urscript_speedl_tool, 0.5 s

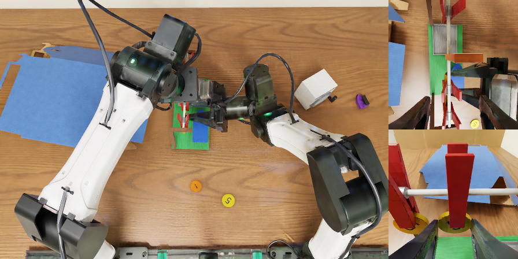R -11 750 304, -96 26 4, 5 1 100, 33. L -27 645 310, 20 92 34, 98 -20 -4, 50. Camera 883, 0 95 32, 100 0 0

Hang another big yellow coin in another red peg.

speedl(in_tool([0.000, 0.001, 0.000, -0.01, -0.01, 0.00]), a=5) # right
rq_move(130) # right
speedl(in_tool([0.020, 0.008, -0.010, 0.01, 0.08, -0.02]), a=5) # left
rq_move(117) # left
